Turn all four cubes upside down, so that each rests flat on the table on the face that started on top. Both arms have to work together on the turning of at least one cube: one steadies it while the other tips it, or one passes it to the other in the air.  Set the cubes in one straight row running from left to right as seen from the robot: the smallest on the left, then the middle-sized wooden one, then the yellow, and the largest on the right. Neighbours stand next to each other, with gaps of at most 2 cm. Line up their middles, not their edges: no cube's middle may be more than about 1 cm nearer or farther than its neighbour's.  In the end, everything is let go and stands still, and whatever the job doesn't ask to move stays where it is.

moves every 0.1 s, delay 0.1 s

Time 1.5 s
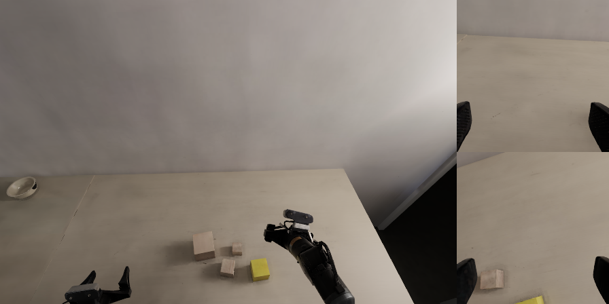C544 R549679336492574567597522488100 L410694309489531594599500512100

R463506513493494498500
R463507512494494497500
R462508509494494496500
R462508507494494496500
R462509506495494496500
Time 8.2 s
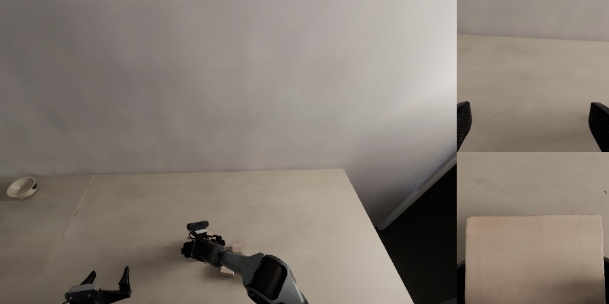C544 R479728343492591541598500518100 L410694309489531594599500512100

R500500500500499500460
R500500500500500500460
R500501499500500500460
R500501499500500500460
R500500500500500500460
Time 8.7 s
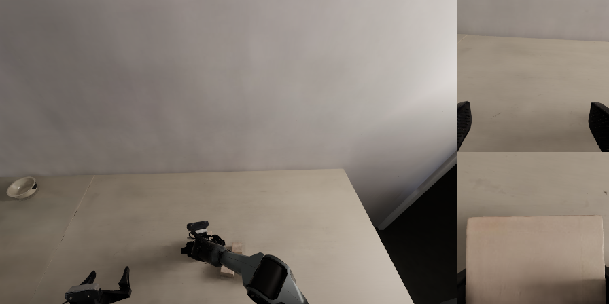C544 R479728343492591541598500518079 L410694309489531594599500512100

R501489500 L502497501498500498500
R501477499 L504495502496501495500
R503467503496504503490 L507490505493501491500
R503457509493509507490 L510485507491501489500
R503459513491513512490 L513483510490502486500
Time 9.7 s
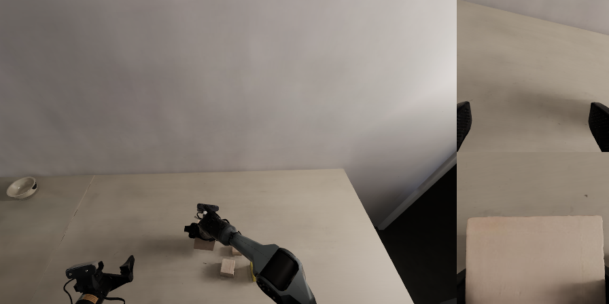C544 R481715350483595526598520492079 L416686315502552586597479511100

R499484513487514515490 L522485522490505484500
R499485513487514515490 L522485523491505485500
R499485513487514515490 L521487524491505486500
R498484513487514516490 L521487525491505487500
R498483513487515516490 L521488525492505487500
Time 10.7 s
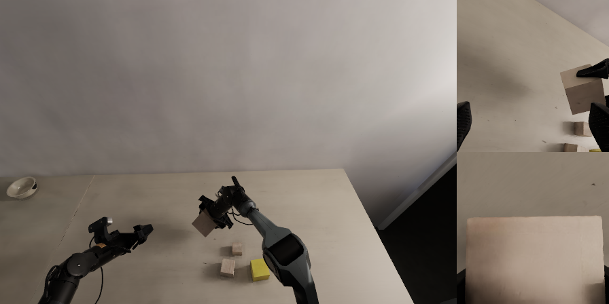C544 R484709363454589506571541442079 L432677335533566568583446512100

R497480513486516517490 L525492525494506488500
R497480513487515517490 L525492525495506488500
R497479513487515517490 L525493525495506488500
R497479513487515517490 L525493525495506487500
R497479513486516517490 L525494526496506487500
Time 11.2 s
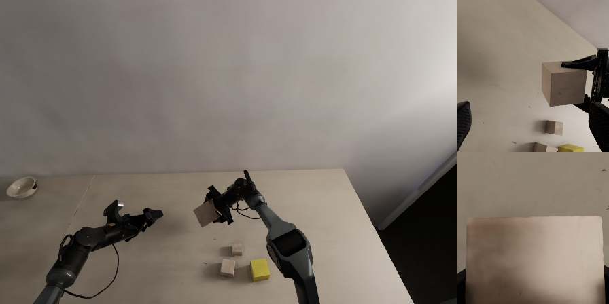C544 R485707369439579503547539421079 L439676345547565560574434513100

R497478513486516517490 L525494525496506488500
R497478513486515518490 L526495525496506488500
R497477513486515518490 L526495525496506488500
R497476513487515518490 L525496525497506487500
R497476513487515518490 L525497525497506487500
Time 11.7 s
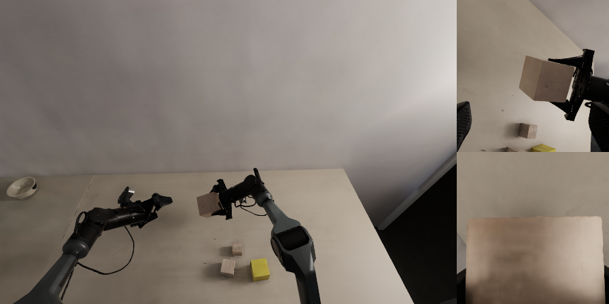C544 R487704375426567506519530407079 L447675357559560554563424515100

R497476514487515518490 L525498525497506487500
R497478514486516518490 L525498525497506487500
R498480514485516518490 L524498525498506487500
R499480515485516518490 L524498525498506487500
R499479515486516518490 L524499525499506487500
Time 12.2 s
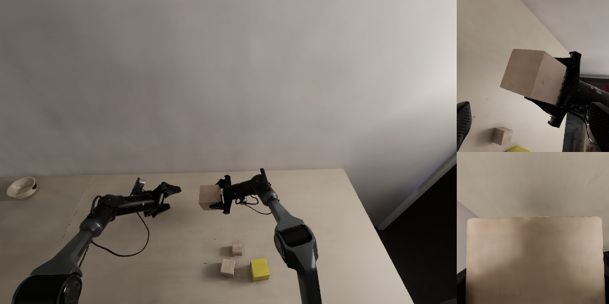C544 R487700381416553513493514401079 L454677368571552548551416517100

R500478516486516518490 L524500524499505487500
R500478515486516517490 L524501523499505487500
R500479514487515517490 L522501521499505487500
R499481510490511514490 L518499515500504490500
R499481509492510512490 L515498512500504491500
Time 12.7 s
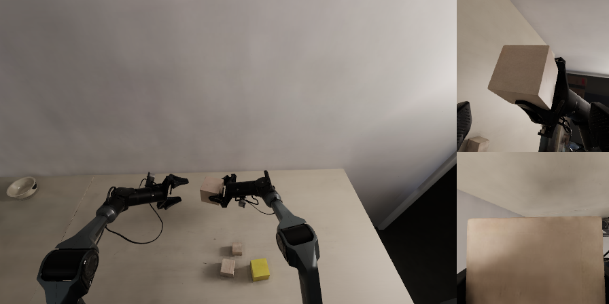C544 R488697388412541524471493405079 L461681379579542544538409519100

R499481508493509511490 L514497511501503492500
R499481507493508511490 L514497509501503493500
R499480506495507510490 L513497507501503494500
R499481504496505509490 L511496504501504495500
R499481503497504509490 L510496504501504495500
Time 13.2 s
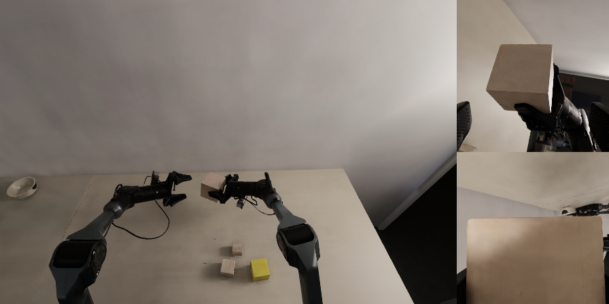C544 R488696391412535531461482410079 L464682384583537543531407521100

R498480503496504509490 L510496504501503495500
R499481504496505509490 L511496505501503494500
R499481504496505509490 L511496505501503495500
R499482502498503507490 L510495502502503496500
R498482500499502506490 L508494500502503497500
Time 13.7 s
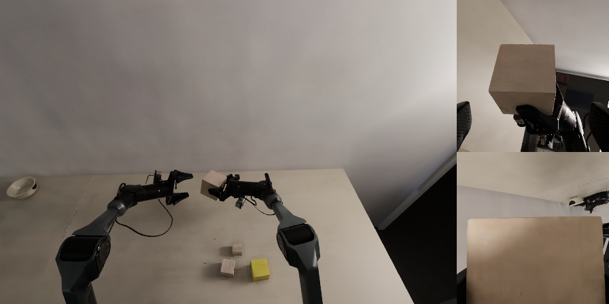C544 R489695393412532535457475413079 L465684386584534542527406522100

R498482499500501505490 L507493498502503497500
R498483498500500505490 L507493498502503498500
R497481498500500505490 L507494498502503498500
R497481498500500505490 L507494498502502498500
R497483498500500505490 L506495498
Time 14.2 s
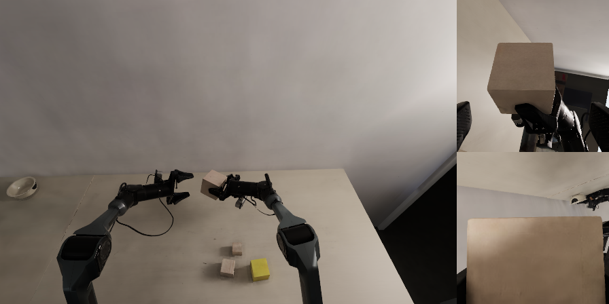C544 R489695394412532536455474414079 L466683387585532541526406520100

R498486498501499503490 L504497499
R498492497 L502498499
R498497498
hold
hold
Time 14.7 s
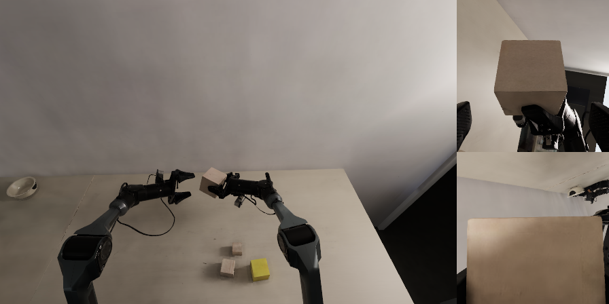C544 R488691393411528536456472414079 L467682386586531541525405519100

hold
L506501503499501500500
L513503506
L522507510498501499500
L529512513
L529513516
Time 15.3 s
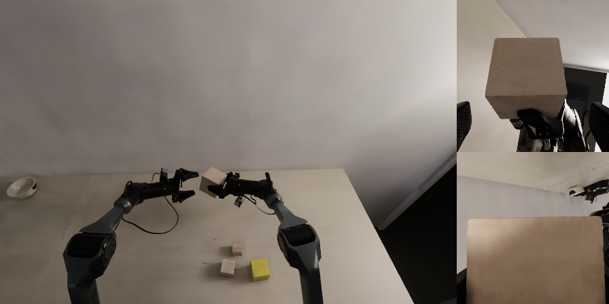C544 R488691393411528536457473414079 L473683388587530538525405518100

L526512516
L520510514
L516508512
L512507510
L510506509
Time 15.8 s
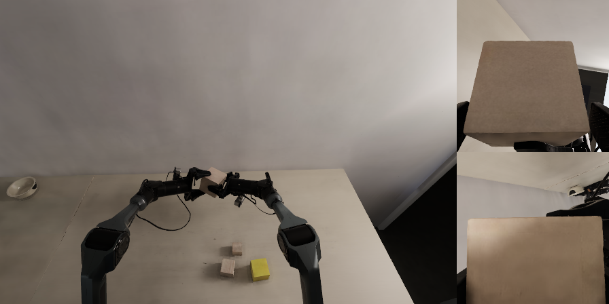C544 R488690393411528536457473414079 L483687392588530538525405519100

L507505508
L506505507
L505505507
L504504506
L503504506
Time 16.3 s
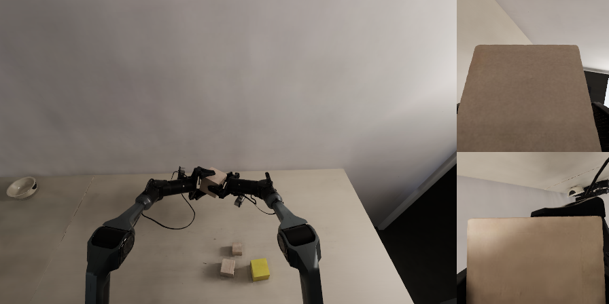C544 R488691393411528536457473414079 L487688394588530538525405519100

L502504505
L501503505
L501504505
L500503504498498500460
L499503504499498500460
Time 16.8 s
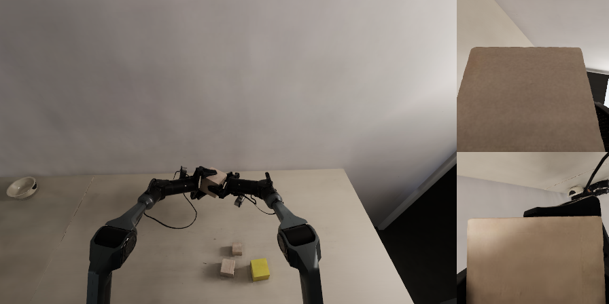C544 R488691393411528536457473414079 L489688395587530538525405519093

L498503503499498500460
L498500503499498500460
L498500503499499500460
L498500503499499500460
R501501499500500500522 L499500502
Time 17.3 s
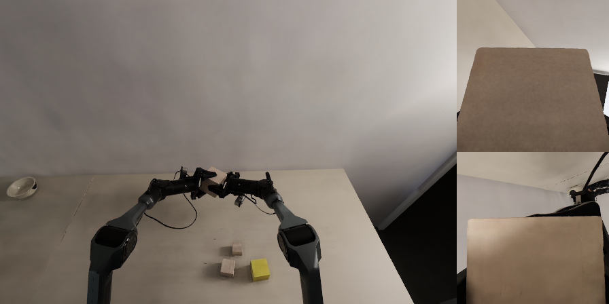C544 R489690394411528536456473414079 L489689395587531538525405519081

R500501499500500500522 L498500502
R500501499500500500518 L498500502
R501503500 L499496500
R501503500 L500493499
R501503500 L501492498
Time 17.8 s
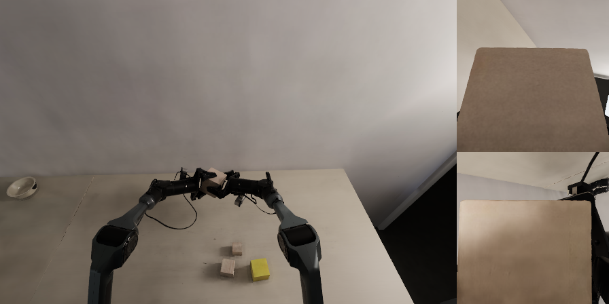C544 R489690393411528536457473414099 L488691396586532539525406522081

R501503500 L501493498
R500503500 L501493498
R500502500 L501494499
R500502501 L501495499
L500497499
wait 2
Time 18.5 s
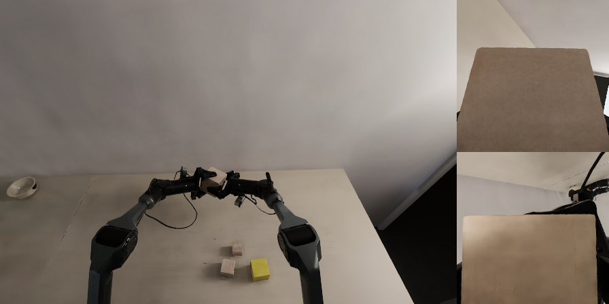C544 R489690393411528536457473414099 L489690395587531538525405521081

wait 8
R508498497 L500502500
R515496494
R525493489
R535488487
R537486481502498499500
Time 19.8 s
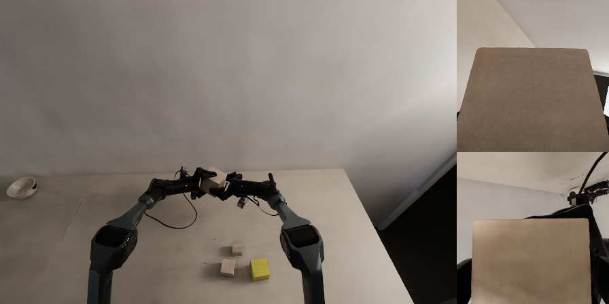C544 R493690391411529536456473415099 L489689395587531538525405520081

R536487476503495496500
R525493467506490491500
R515499460508486487500
R506505457510484485500
R501508457511483484500
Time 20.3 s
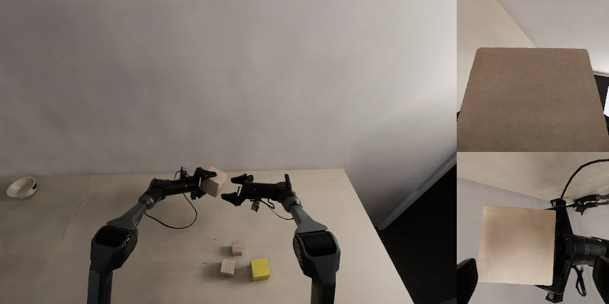C544 R503686381411534531461482409099 L489690395587531538525405520081

R498510459511482484500
R496511460511482484500
R496512460511481484500 L503503499503502501490
R498512461511481484500 L506505497506504502490
R500512462511481485500 L509507495510507504490
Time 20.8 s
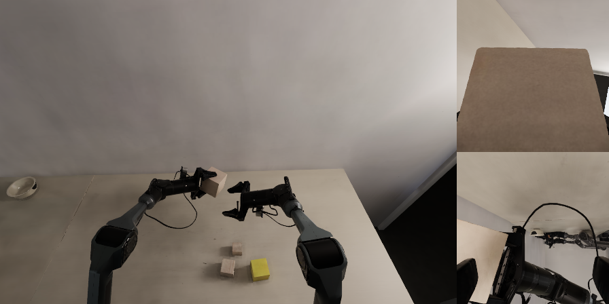C544 R502690367415549518481503402099 L489690395587531538526405519081

R501512462511481485500 L512509493513510506490
R503512463511481485500 L516510491515512507490
R505512464511481485500 L518509490517513507490
R507512465511481486500 L518508489519514507490
R509512466511480486500 L518508489519514508490
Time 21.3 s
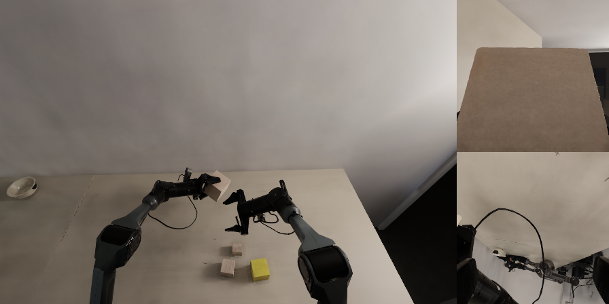C544 R502694354423563507508520402099 L493694393589531532534406498081

R511512468511480486500 L518508490519514508490
R512511469511480486500 L518508490518514508490
R514511469511480486500 L518508490518514508490
R515511470510479486500 L517508490518514508490
R516511471510479486495 L517509490519514508490
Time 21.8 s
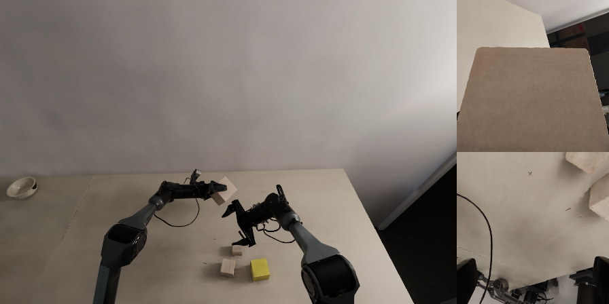C544 R505697343435576499537531412099 L499699389591534523540413470081

R517511472510479486495 L517509490519514508490
R519510473510479486500 L517509490518514508490
R520509475510479486500 L517509490518514507490
R521509477510479486500 L517509490518513507490
R522508478510479486500 L517509490518513508490
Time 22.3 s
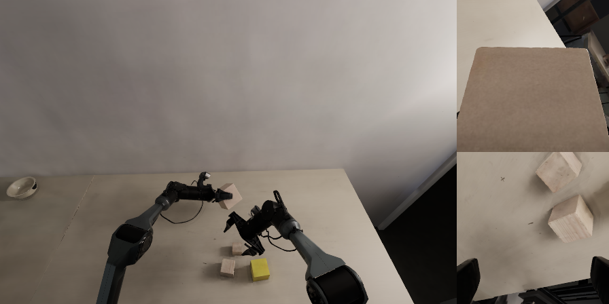C544 R511700333450586495564534431095 L505703385591538515539428443081

R523508479510479486500 L517509490518513508490
R524507480510479486500 L517509490518513508490
R525507482509479486500 L516510491518513508490
R525506484509479486500 L516510491518513508490
R526505485509479486500 L516510491518513508490
